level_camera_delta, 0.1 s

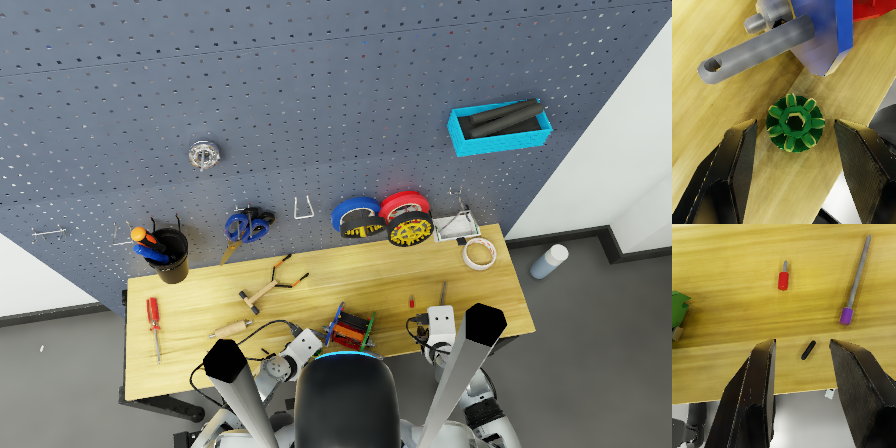R 211 1041 248, -6 75 65, 100 2 6, 30. L -44 1111 210, 47 76 44, 68 0 -74, 43. Camera 1128, 1 90 43, 100 -1 0

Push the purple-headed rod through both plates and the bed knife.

R520526509501518498501 L500500500500500500501
